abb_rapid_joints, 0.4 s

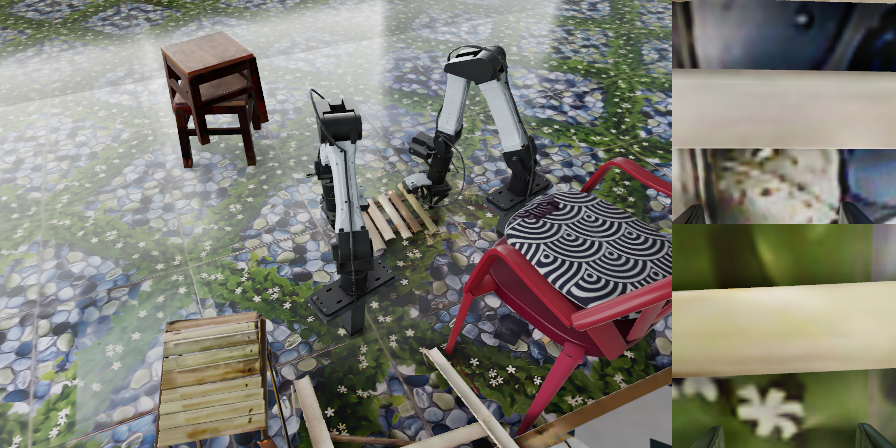R joints 19 123 35 3 -6 -54, 232 -191 15, 4 12 -99, 96 -28 1, 46. L joints -27 136 67 -20 6 77, 311 111 14, -3 -10 -99, -97 24 1, 45. Camera -552 726 1049, 59 -41 -70, -58 -81 -1
T_ROB_R: MoveAbsJ [19.3,123.2,35.0,2.8,-5.5,-54.3], vmax, fine, tool0;
T_ROB_R: g_MoveTo 45.5;
T_ROB_L: MoveAbsJ [-27.0,135.8,67.1,-20.3,6.0,76.8], vmax, fine, tool0;
T_ROB_L: g_MoveTo 45.2;

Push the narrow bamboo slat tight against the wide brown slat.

T_ROB_R: MoveAbsJ [19.7,124.1,35.6,3.2,-6.5,-54.8], vmax, fine, tool0;
T_ROB_R: g_MoveTo 46.0;
T_ROB_L: MoveAbsJ [-27.0,136.2,66.5,-19.7,8.0,77.7], vmax, fine, tool0;
T_ROB_L: g_MoveTo 45.9;
